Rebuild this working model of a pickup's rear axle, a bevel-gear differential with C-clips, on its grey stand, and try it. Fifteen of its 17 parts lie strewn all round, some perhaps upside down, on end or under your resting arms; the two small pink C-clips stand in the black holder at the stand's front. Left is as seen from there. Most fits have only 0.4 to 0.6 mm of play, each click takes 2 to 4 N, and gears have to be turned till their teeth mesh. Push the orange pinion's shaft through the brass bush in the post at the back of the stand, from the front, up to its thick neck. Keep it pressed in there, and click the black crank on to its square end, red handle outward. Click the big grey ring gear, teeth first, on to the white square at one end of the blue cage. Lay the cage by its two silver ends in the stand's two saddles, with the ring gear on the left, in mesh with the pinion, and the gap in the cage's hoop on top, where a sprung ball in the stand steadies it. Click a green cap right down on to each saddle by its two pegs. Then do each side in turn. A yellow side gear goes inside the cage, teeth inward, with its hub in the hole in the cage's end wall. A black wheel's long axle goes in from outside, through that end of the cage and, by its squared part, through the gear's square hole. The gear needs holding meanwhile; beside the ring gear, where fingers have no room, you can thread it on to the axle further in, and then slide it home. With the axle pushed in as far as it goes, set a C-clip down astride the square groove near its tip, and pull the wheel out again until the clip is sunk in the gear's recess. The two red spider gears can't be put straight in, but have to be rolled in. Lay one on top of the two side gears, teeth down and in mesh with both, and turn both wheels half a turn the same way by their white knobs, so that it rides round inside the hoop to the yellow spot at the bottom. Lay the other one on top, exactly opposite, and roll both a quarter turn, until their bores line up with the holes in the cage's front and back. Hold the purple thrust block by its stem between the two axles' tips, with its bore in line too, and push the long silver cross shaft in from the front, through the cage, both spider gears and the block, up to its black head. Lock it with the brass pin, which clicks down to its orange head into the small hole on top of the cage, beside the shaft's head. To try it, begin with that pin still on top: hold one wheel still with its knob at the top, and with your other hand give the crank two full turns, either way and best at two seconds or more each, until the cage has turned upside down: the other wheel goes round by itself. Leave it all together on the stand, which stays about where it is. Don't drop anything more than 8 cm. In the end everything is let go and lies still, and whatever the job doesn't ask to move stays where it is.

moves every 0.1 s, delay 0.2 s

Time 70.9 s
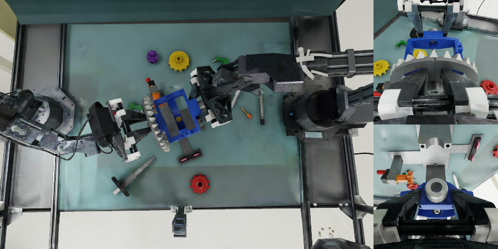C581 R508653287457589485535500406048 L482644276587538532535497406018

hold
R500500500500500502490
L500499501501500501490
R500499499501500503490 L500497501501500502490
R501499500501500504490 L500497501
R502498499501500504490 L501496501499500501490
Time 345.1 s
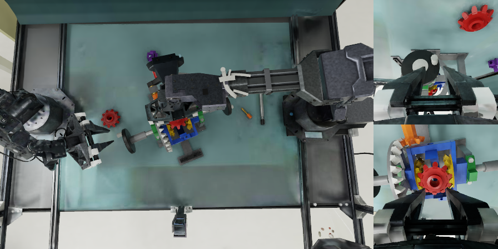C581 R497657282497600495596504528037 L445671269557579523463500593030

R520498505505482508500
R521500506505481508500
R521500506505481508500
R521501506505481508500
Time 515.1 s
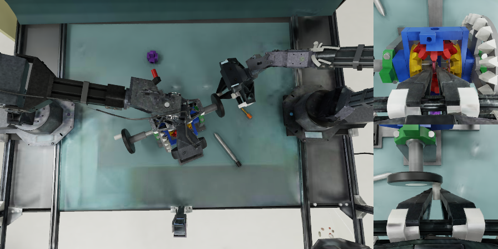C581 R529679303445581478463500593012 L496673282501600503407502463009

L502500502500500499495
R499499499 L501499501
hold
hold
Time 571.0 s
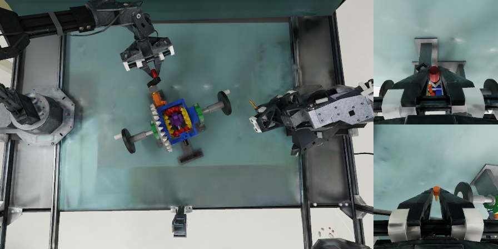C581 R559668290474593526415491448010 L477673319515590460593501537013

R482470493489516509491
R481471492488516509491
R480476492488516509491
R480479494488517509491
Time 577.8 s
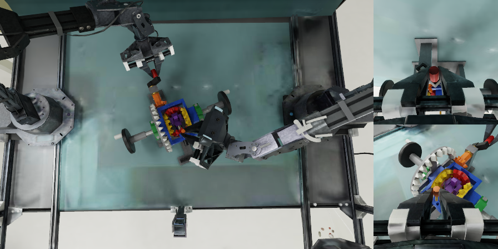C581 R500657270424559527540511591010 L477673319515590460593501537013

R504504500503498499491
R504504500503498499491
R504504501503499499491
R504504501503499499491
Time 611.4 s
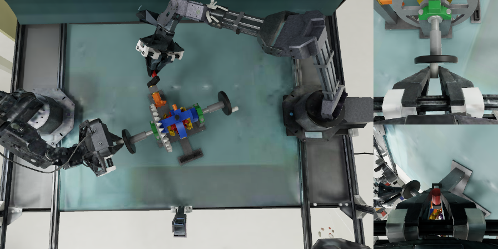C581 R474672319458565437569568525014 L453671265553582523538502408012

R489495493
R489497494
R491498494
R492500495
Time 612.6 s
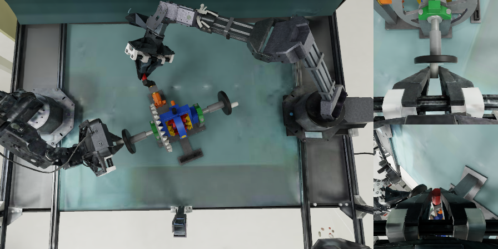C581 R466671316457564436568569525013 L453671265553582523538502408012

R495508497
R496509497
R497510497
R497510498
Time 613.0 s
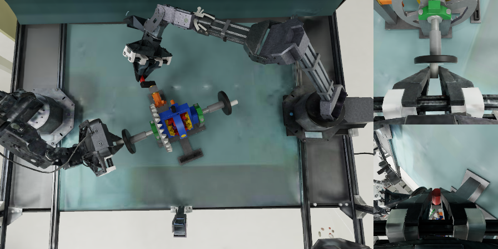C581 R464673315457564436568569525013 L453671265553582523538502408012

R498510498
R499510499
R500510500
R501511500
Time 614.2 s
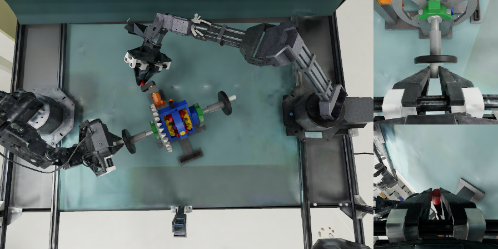C581 R464681314457565437567569526013 L453671265553582523538502408012

R508506503
R508504503
R508504504
R509503504
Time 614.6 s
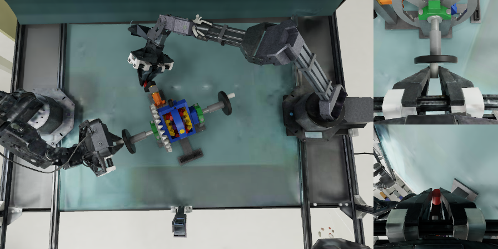C581 R466684315458564436568569525013 L453671265553582523538502408012

R509503504
R509502503
R510501504
R511500504
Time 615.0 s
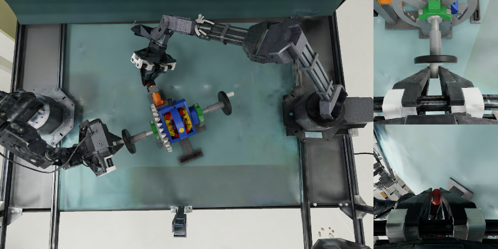C581 R468685316457564436568570524013 L453671265553582523538502408012

R512499504
R511499505
R510497504
R510496504
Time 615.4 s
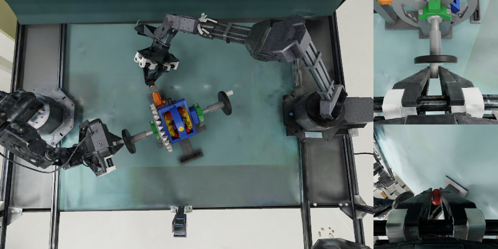C581 R470685317457564436568570524013 L453671265553582523538502408012

R511495504
R512494504
R511493504
R510492504
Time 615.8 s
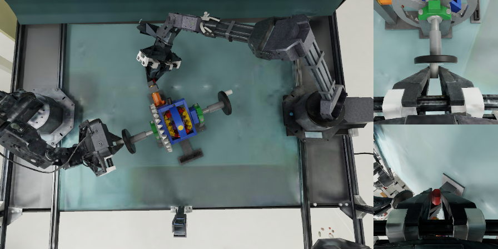C581 R472685318457564436568569524013 L453671265553582523538502408012

R510491504
R509489504
R509488503
R509488503
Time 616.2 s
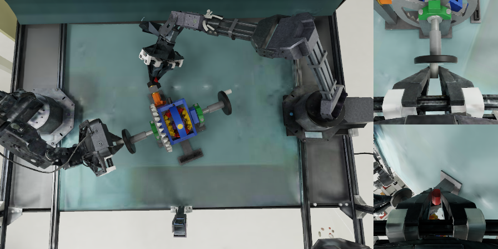C581 R474684318457564436568569524013 L453671265553582523538502408012

R507486503
R506485503
R505483501
R505483502
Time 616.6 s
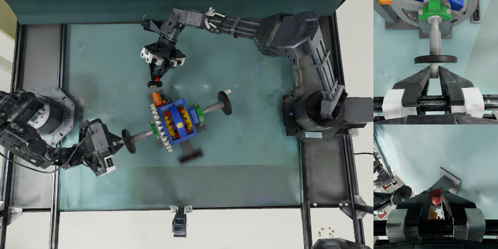C581 R476682319458565436568569525013 L453671265553582523538502408012

R504482502
R502481500
R500481499
R499480499
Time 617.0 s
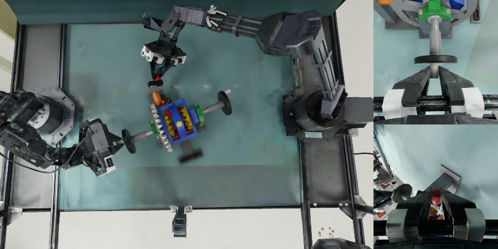C581 R477680319459565436569568525013 L453671265553582523538502408012

R498478499
R497477498501500503500
R495477497501500503500
R493477497501500503500
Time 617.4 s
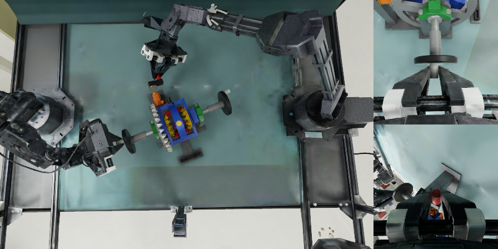C581 R477679320459565436570568525013 L453671265553582523538502408012

R492477496501500503500
R490478495500500503500
R490479493500500503500
R491483494501500503500
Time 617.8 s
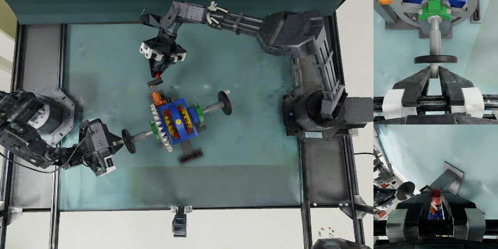C581 R476675320460565436569568525013 L453671265553582523538502408012

R493487494501500503500
R494490495501501503500
R495490495
R496491495
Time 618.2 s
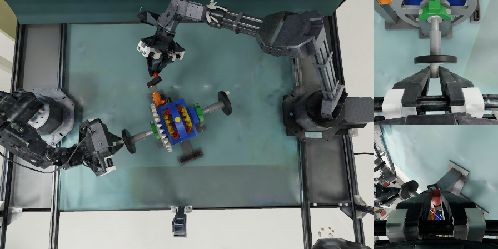C581 R475674320459565436569568525013 L453671265553582523538502408012

R495491495
R496491495
R496491494
R497491495
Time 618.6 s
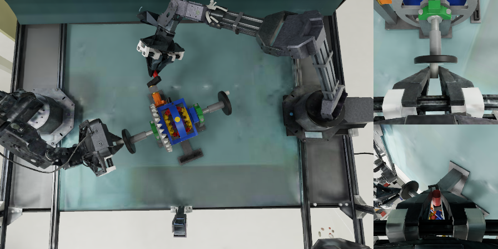C581 R474674319458565436569568525013 L453671265553582523538502408012

R497491495
R497491495
R497491495
R497491495
R497490495
R496488495
R495487494
R494486494
R493485493
R494486494
R495488494
R495489495
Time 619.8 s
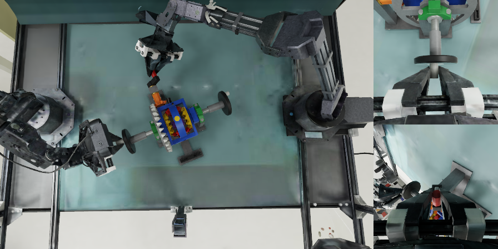C581 R473672319458565437569568525013 L453671265553582523538502408012

R496490495
R497490496
R497491495
R497491495
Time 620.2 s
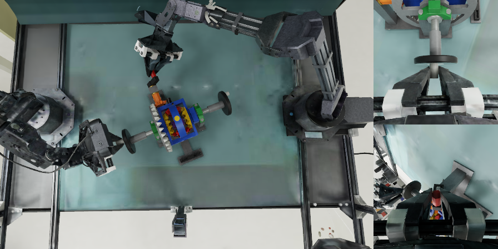C581 R473672319458565437569568525013 L453671265553582523538502408012

R497491496
R499493497
R500495498
R501496499
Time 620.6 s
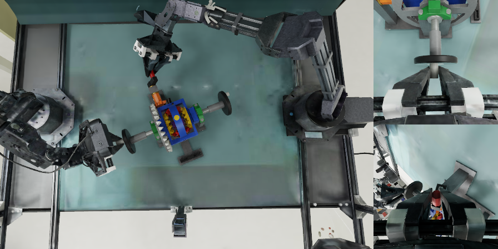C581 R472671318457565437568569525013 L453671265553582523538502408012

R501496500
R501497500
R501497501
R501498500
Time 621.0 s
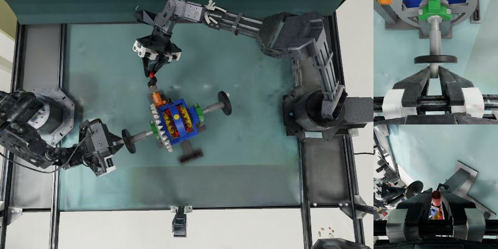C581 R472671318457565437568569525013 L453671265553582523538502408012

R501498501
R501498501
hold
R501498501
R500500500 L500500500
R500501499 L501499500
R499500499500500500514 L501499499500500500504
hold
R499503500500500500496
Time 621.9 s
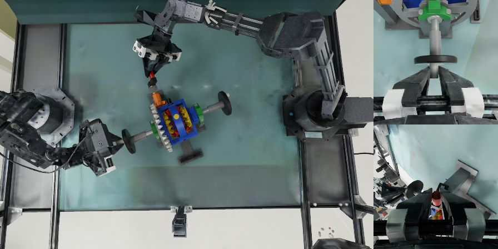C581 R472669317457564437568569525018 L453671265553582523538502408012

R499511501500500499492
R499512501500501498495
R499511501
R500511500
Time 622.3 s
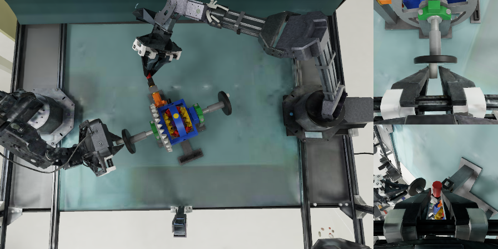C581 R472667317456564437567570525017 L453671265553582523538501408015

R500510500
R501510501500500498507 L501500500500500500507
R501508500500500498507 L500500500500500500507
R501505500500500499505
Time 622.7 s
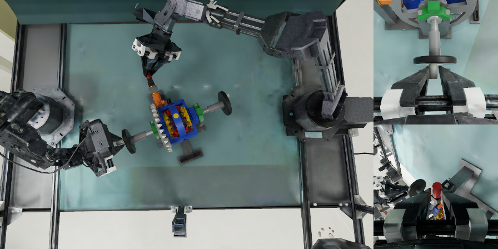C581 R472669317456564437567570525021 L453671264553582523538501408019

hold
hold
hold
R501502500500500500507 L500500501500500500507
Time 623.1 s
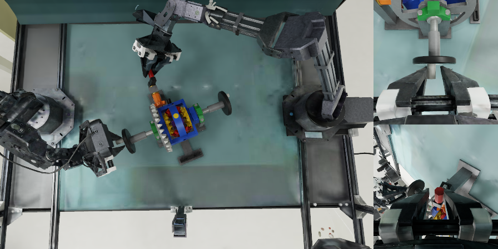C581 R472669317456564437567570525024 L453671264553582523538501408021

R501501500500500500507 L500500501500500500507
R500500500
hold
hold
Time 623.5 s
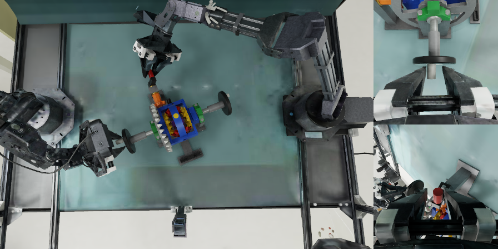C581 R472670317457565437568569524030 L453671264553582523538501408027

hold
R505491508 L493489497
R510483516 L485478494
R515475522 L483467490
R517467528 L483462490
R520459525502502503500 L487459492
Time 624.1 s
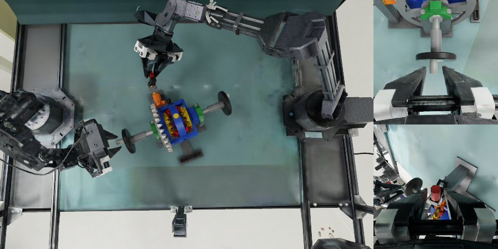C581 R476669320460565435569568525030 L449664263552582524538502408027

R523455521502501503500 L489457493
R521463514 L493472495
R517474510 L497486497
R511480507 L499496498
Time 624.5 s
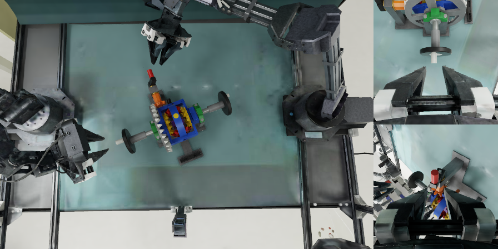C581 R482658326458564436568569525030 L445652262552582524539502408027

R509483505 L501497498
R508483505 L501497498
R508484507 L501497498
R509484507 L500499498
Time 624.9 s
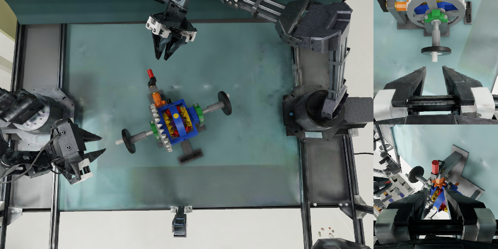C581 R484656326459564436568569526030 L445652262552582524539502408027

R509484506
R506487505
R504489505
R503491504
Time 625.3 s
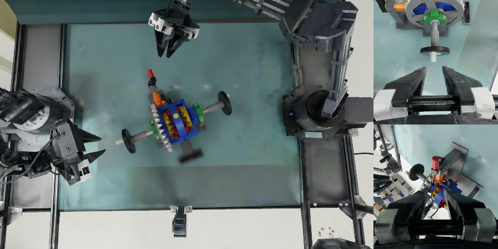C581 R486654327458564436568569525030 L445651261553582523538502408027

R503491504
R503491504
R503491504
R502492503
R501496502
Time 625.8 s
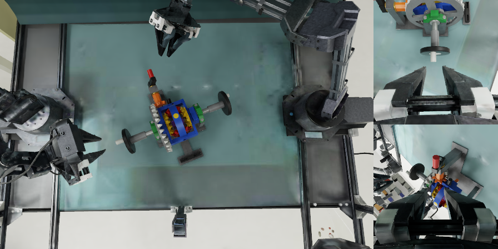C581 R486652328458564436567569525030 L445651261553582523538502408027

hold
hold
hold
hold
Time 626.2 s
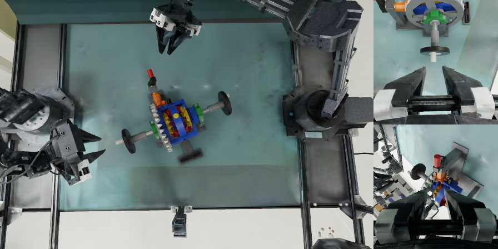C581 R487651328457565437567569525030 L445651261553582523538502408027

hold
hold
hold
hold
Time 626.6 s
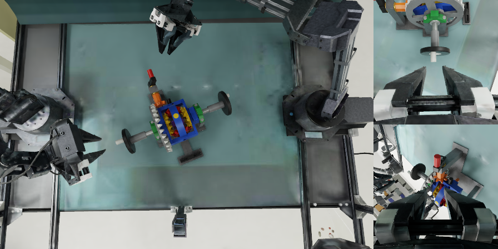C581 R487651328457565437568569525030 L445651261553582523538502408027

hold
hold
hold
hold
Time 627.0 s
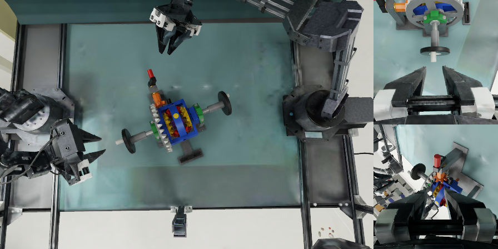C581 R487651328457565437568569525030 L445651261553582523538502408027

hold
hold
hold
hold
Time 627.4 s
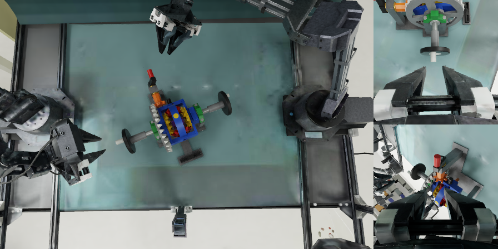C581 R487651328457565437568569525030 L445651261553582523538502408027

done
